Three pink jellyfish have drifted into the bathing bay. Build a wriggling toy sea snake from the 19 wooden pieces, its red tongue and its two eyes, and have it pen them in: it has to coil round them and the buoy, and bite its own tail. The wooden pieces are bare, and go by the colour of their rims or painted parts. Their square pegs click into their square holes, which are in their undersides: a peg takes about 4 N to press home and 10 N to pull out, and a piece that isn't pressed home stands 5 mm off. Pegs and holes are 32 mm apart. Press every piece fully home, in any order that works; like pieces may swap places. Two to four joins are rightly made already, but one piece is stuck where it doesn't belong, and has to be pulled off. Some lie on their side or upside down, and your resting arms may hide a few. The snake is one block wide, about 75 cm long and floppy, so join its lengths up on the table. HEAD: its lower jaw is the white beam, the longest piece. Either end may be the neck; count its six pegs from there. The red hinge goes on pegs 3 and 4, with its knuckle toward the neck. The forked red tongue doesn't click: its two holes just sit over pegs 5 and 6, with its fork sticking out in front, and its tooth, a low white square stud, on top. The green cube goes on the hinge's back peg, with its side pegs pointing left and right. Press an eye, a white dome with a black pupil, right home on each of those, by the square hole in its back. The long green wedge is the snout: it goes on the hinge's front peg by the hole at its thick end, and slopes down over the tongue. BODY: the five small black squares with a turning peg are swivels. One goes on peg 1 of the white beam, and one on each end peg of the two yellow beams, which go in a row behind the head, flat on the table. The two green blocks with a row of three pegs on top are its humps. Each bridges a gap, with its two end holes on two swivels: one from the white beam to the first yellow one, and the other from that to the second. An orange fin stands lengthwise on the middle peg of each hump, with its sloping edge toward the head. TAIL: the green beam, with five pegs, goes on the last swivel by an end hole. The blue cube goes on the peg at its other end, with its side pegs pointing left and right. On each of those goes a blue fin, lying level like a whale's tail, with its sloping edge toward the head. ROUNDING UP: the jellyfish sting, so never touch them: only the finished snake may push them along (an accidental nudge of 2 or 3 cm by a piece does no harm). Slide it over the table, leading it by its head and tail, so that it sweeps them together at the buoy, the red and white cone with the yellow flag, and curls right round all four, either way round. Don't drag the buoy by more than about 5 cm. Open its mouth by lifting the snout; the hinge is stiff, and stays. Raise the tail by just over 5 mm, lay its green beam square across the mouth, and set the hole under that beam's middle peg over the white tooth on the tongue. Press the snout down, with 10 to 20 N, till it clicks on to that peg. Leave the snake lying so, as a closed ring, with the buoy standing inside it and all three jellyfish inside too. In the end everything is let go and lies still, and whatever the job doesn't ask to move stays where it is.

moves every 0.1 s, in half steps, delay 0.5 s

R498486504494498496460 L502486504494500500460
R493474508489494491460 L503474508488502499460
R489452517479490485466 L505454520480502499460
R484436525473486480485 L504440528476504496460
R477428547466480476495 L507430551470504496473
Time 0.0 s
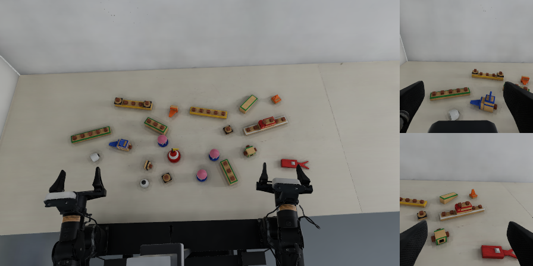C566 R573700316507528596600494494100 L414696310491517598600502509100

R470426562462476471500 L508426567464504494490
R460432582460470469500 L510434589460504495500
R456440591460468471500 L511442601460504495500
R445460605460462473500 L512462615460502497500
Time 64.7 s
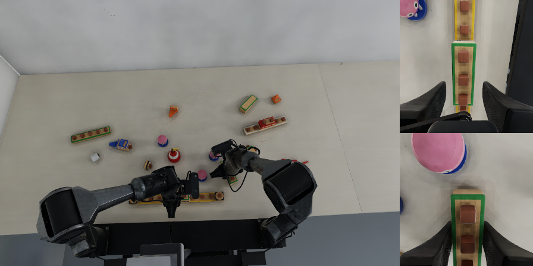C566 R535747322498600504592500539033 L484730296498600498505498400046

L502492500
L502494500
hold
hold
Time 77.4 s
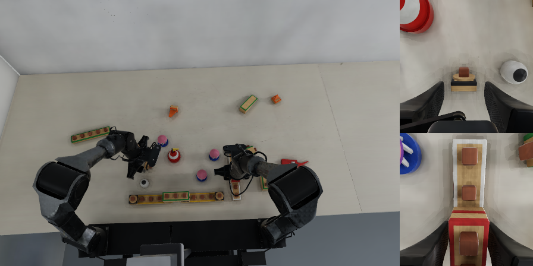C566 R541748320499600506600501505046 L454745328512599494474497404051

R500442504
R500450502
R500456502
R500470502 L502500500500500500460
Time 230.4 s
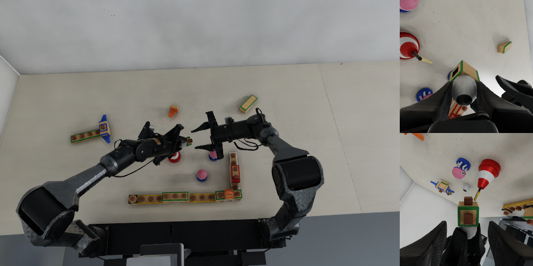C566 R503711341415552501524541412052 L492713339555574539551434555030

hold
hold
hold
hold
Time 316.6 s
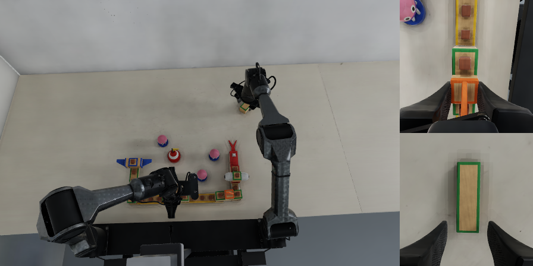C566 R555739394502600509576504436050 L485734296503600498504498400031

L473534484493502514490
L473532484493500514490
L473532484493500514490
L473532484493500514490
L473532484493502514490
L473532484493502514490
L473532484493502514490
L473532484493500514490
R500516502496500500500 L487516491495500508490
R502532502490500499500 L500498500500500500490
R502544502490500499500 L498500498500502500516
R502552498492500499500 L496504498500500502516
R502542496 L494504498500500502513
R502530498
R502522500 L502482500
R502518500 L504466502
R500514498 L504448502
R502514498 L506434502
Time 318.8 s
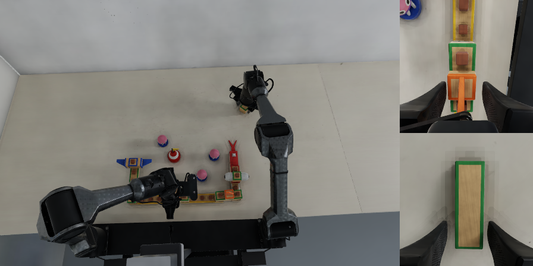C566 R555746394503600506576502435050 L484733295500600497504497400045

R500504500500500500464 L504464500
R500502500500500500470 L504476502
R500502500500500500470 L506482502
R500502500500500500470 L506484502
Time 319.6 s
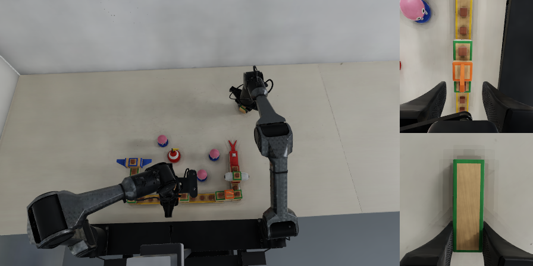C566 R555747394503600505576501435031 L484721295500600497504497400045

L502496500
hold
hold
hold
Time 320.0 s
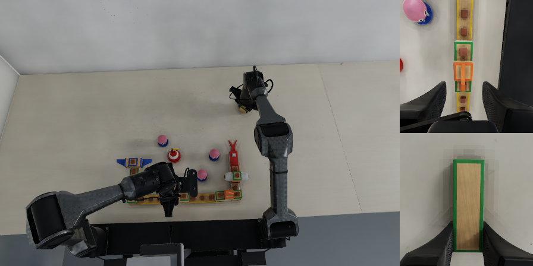C566 R555747394503600505576501435031 L484720296501600498503498400045

R500480498 L490500501500490500486
R500460496 L482502505502478500486
R488440467494488504490 L466504506502462500493
R476422440491476509490 L454508505504452502500
R464418403487462515490 L443512506506440500500
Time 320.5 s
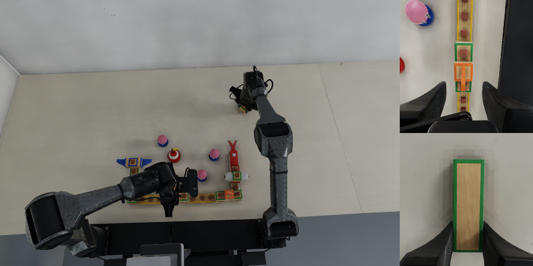C566 R555747394503600505576501435031 L485719296502600498503498400045

R458426377485452519490 L439512508508430499500
R457438359485450521490 L435514508508426497500
R459446357488450523490 L435516506508424495500
R462452355490454523490 L436518504508424495500
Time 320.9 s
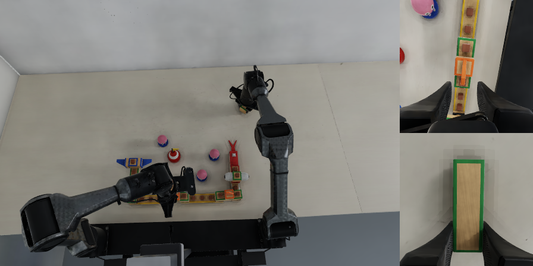C566 R555744392502600504578501438031 L481719295502600499516499401032

R463458359494456526490 L438518504509424493500
R467464360496460526490 L438520502509424491500
R471470362496462524490 L438520500511424491500
R474478378499466522490 L440522498511424491500
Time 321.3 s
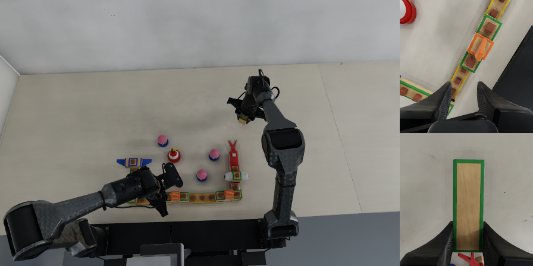C566 R550734371493599493590503457031 L471720295500600504551503414032

R477482392501470520490 L440524496511426491500
R482494415501476516490 L448524497509434489500
R485502431501482514490 L454524497507442488500
R487514459501488510490 L464522498507454490500
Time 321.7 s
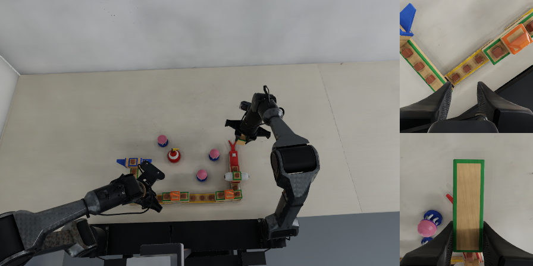C566 R546729346482597484597514478031 L460722295501600509582505443032

R489522479503492508490 L470524500507460492500
R490514495504496504490 L480530503504474494500
R492504499 L486536505502482496500
R492498499 L494526506502492498500
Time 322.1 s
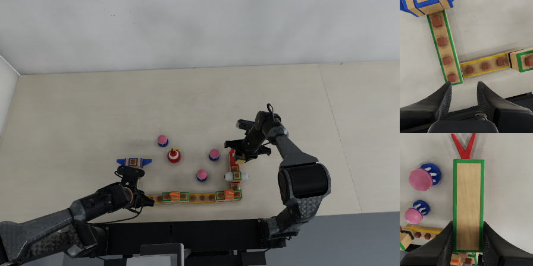C566 R544728328476595478597523492031 L450725293500599515598503480032

R492496497 L496518504
R492496497 L498512502
R492496497 L496512500
R494496498 L496510500
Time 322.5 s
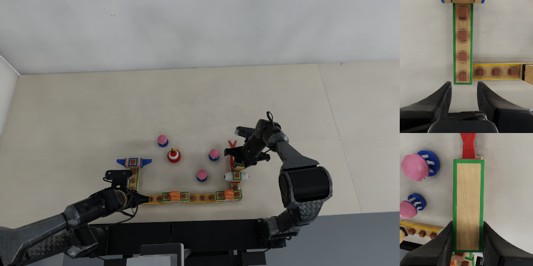C566 R543732325474594479597526496031 L446729293501598518600499501032

R496498498 L496510500
R498498498 L496508500
L498506500
hold
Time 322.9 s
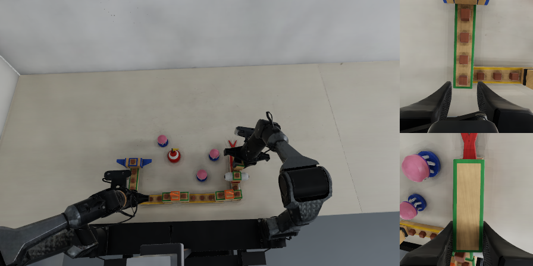C566 R543732325474594479597526496031 L446730293501598519600498503032

hold
hold
hold
hold
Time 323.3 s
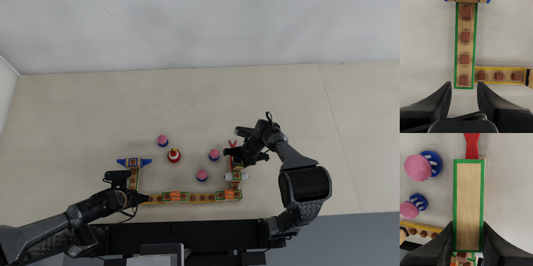C566 R542732325474594479596526496031 L445731293501598519600499503032

hold
R502500500
R504502500
R502504500500498502490
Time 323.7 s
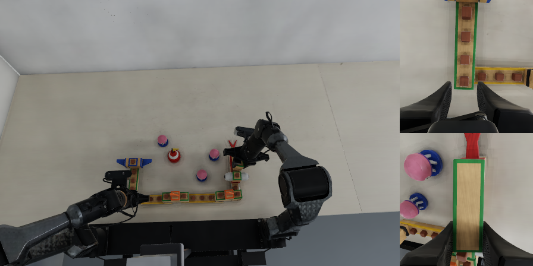C566 R542732325473594479596526497031 L445731293501598519600499503032

R498504500
R496504498
R494504496
R494504496
R494504494
R496504494
R498504494
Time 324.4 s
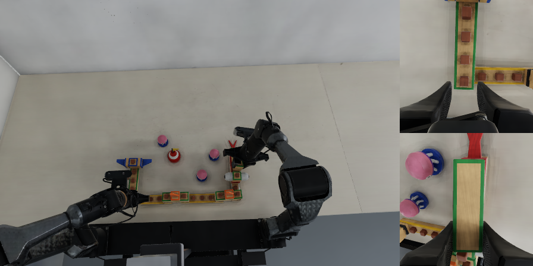C566 R542732325473594479596527498031 L445731293501598519600499503032

R500504496
R500504498
R500506498
R500508498
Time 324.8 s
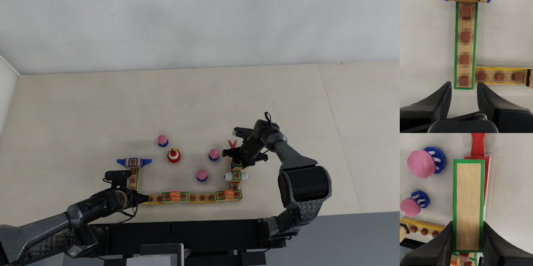C566 R541732324473594478596528499031 L445731293501598519600499503032

R500510498
R500512498
R500512498507502492490
R500512496513502487490
R500514496521502479490
R502514498524504476490
R504514498526504474490
R504512500528504472490
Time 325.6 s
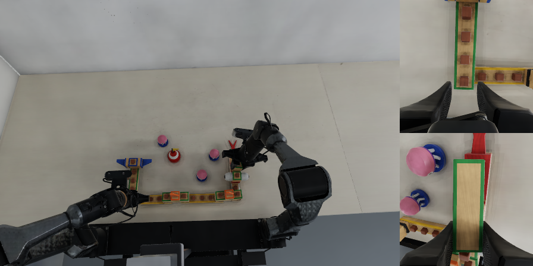C566 R541732324473594478596528499031 L445731293501598519600499503032

R506512500530504472490
R506512502530504472490
R508516503519504483490
R510520505508504495490
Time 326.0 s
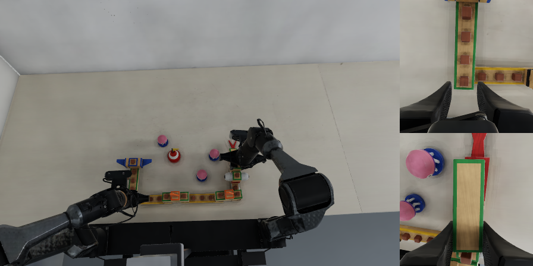C566 R540732323484598490599516502031 L445731293501598519600499503032

R512524499500502498490
R514526495496502498490
R517530489494502496490
R517534485494502496490
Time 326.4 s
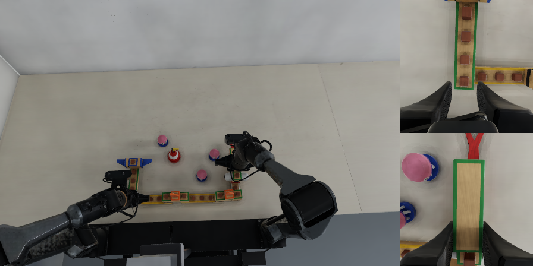C566 R540733323497600504600502503031 L445731293501598519600499503032

R517532487494502496490
R519534485492502493490
R519538481490502493490
R519536481492502493490
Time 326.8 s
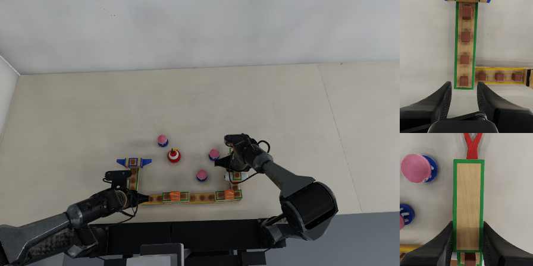C566 R540733323498600505600502502031 L445731293501598519600499503032

R521538479490502493490
R524542474488502493490
R524542474488502493490
R524540476488502493490
R524540476488502493490
R524540476491502491490
R524540476491502491490
R524540476489502491490
R524540476491502491490
R524540476491502491490
R524540476489502491490
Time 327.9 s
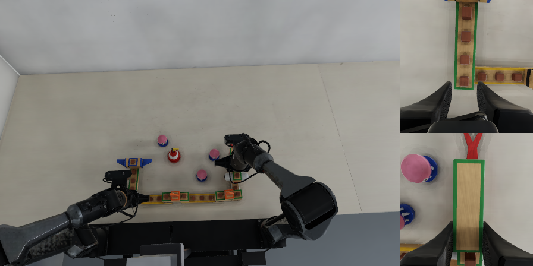C566 R540733323498600505600502502031 L445731293501598519600499503032

R520534477490500493490
R517528481494500494490
R515522483494500494490
R513518485496500496490
R513514489
R513510491498500496490
R511506493
R510502495500500496490
R508496499502500498490
R506490500
R506490500
R506492502
R506494504
R504494504
R504494504
R504494504
R504496504
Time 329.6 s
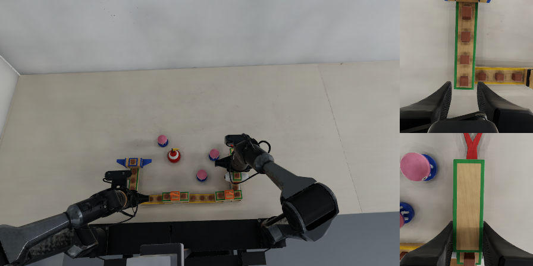C566 R540732322498600505600501502031 L445731293501598519600499503032

R502496504
R500498504
R498498504
R498498504
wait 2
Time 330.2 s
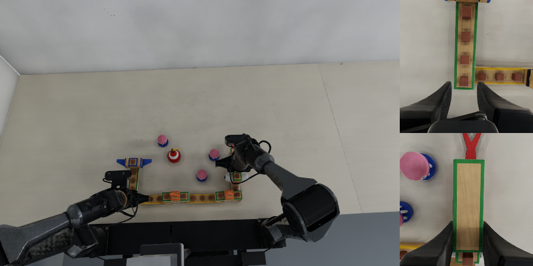C566 R541732322499600505600501503031 L445731293501598519600499503032

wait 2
R500500496502502500490
R501500492
R502502494
R507506492500502500490
R507508492
R507510492
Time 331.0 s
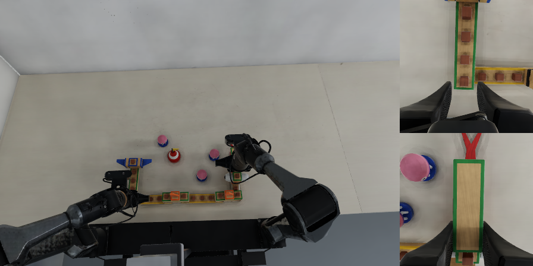C566 R541731323499600505600501502031 L445731293501598519600499503032

R504508494
R504508496
R504508496
R502510496
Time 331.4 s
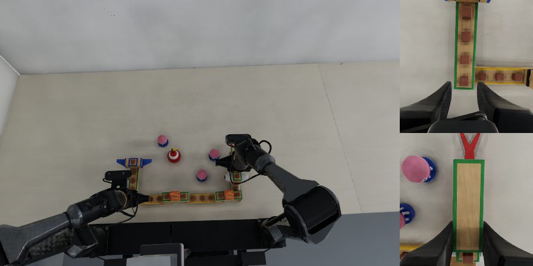C566 R541731323499600506600501501031 L445731293501598519600499503032

R504510496
R504510496
R504510496
R504512496
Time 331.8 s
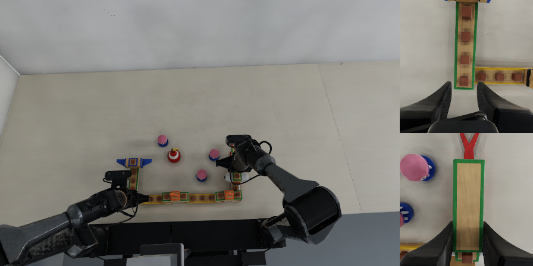C566 R541731322499600507600501501031 L445731293501598519600499503032

R502512496
R502514496
R502512496
R502510496
R502508498
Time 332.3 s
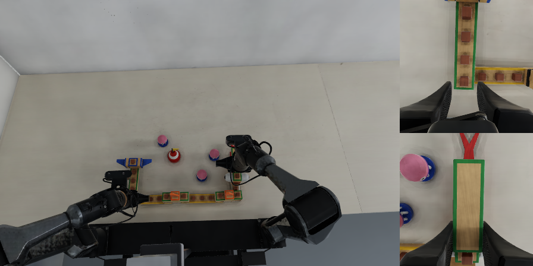C566 R541731322499600507600501501031 L445731293501598519600499503032

R502508496
R502506496
R502504498
R502504498
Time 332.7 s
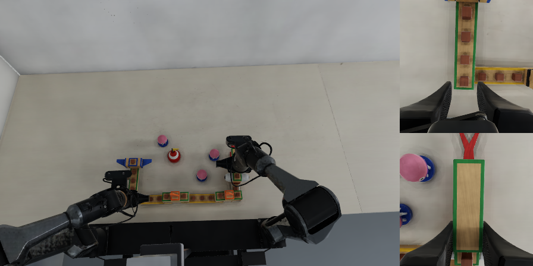C566 R541732322498600508600502501031 L445731293501598519600499503032

hold
hold
hold
hold
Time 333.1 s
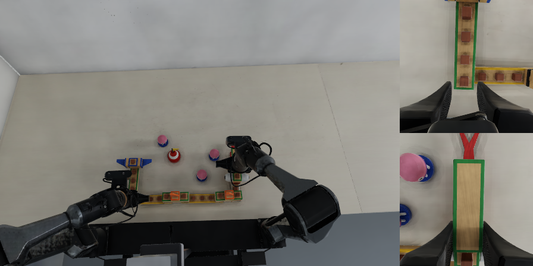C566 R541733322499600507600501501031 L445731293501598519600499503032

R500506498
R500514500
R502516496496502498490
R505514490
R507516486494500498490
R509518483492500495490
R511518481490500495490
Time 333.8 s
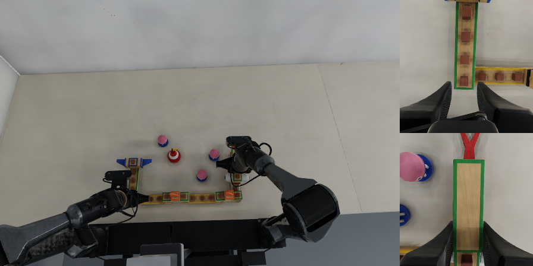C566 R542734322499600507600501501031 L445731293501598519600499503032

R511518479488500495490
R511518479488500495490
R514522475488500493490
R516526469486500493490
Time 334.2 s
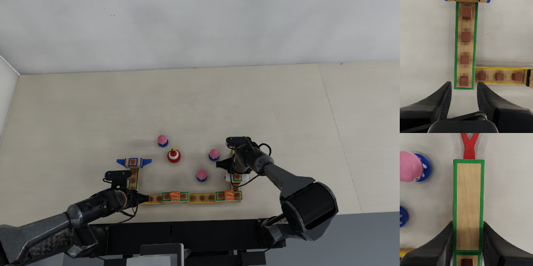C566 R542735322499600506600501500031 L445731293501598519600499503032

R514524471486500493490
R514522473488500493490
R514522475488500493490
R512522475488500493490
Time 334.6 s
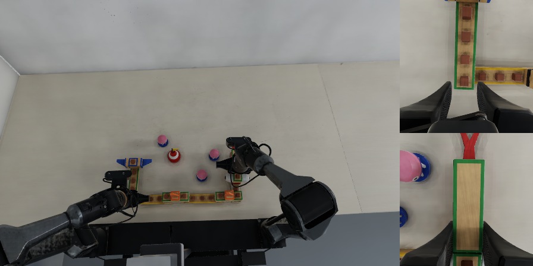C566 R542735322499600506600501500031 L445731293501598519600499503032

R512520475488500493490
R512520475488500493490
R512520475488500493490
R512518475488500493490
R512518475488500493490
R507508488494500498490 L500512502494502500500
R500498500500500500490 L498524502488506499500
R502502496 L502528502488506497500
R504506494 L504530500492504495500
R504506494 L506524502
R504506494 L506518502
R502506494 L504510500
R502506494 L504506500
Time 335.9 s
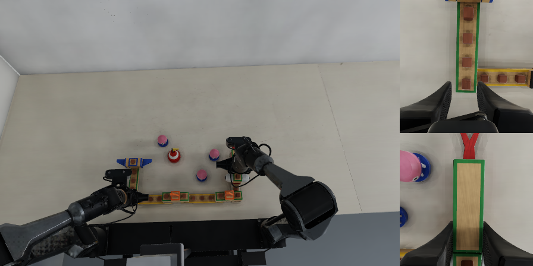C566 R542735322499600506600501500031 L445733294500599516600500501032

R504506494
R504506494
R504506494
R502506494
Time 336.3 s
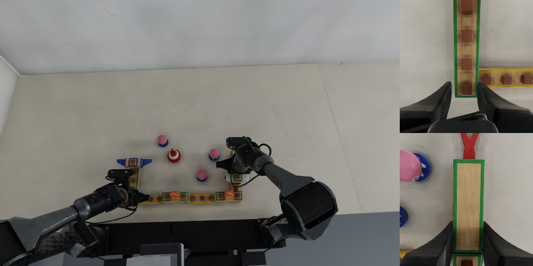C566 R542735322499600506600501500031 L445737294501599513600499500032

R504506494 L502500500500498500468
R504506494 L502500498500498500468
R502506494 L502500498500500500484
R502506494 L498500498500500500488
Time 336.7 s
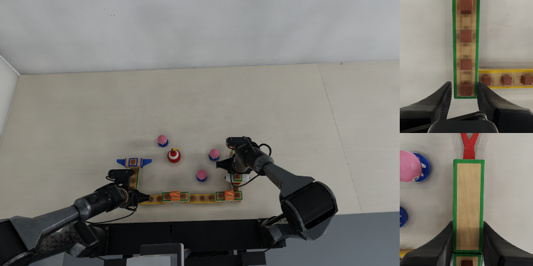C566 R542735322499600506600501500031 L445738294501599513600499500032

R504506494 L498500498500500500488
R504506494 L498500500500500500488
R502506494
R504506494
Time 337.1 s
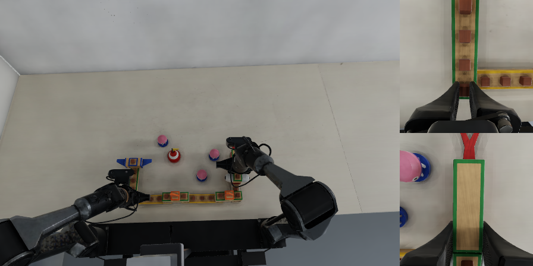C566 R542735322499600506600501500031 L445738295502599513600498500013

R504506494
R502506494
R504506494
R504506494
R502506494
R504506494
R503496490512500499490 L500496498
R501488486528502500490 L502492498502502500490
R501484484538500501490 L502494500
R499484484538500501490 L502494502
R499484488538500501490 L502494502
R499486488540500501490 L502494502
R500488494528498500490 L502494504
R500488498516498499490 L502494504
